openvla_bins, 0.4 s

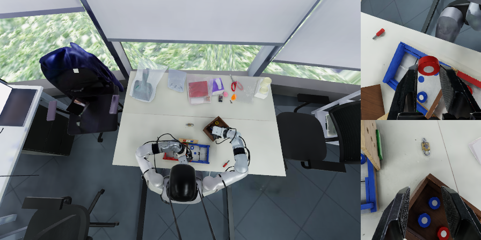R 209 71 1017, -63 -11 77, 26 -96 8, 38. L 60 250 970, 53 62 58, -84 46 28, 25. Camera 1122, 1 -32 -95

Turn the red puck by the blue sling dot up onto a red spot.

148 120 143 88 147 163 117 119 126 143 171 117 161 45
